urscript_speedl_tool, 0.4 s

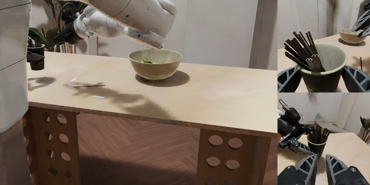R -317 285 1176, -74 42 53, 53 -14 84, 15. L -398 346 1213, 79 26 56, 58 0 -81, 63. Camera 450, 0 38 92, 100 0 0

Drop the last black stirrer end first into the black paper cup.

speedl(in_tool([-0.122, -0.001, -0.030, 0.27, -0.63, -0.09]), a=5) # right
rq_move(208) # right
speedl(in_tool([0.000, 0.000, 0.000, 0.00, 0.00, 0.00]), a=5) # left
rq_move(86) # left
